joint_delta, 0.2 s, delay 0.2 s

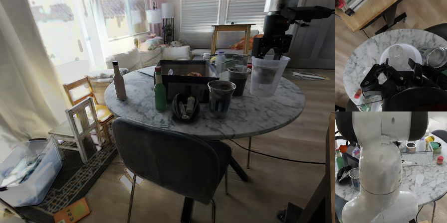R joints -4 -13 -14 -151 -5 139 17, 391 -123 168, -3 0 -100, 52 85 -1, 72. Camera 271 570 332, 58 -65 -49, -76 -64 -4

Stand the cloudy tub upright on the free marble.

R502542489468512588464508
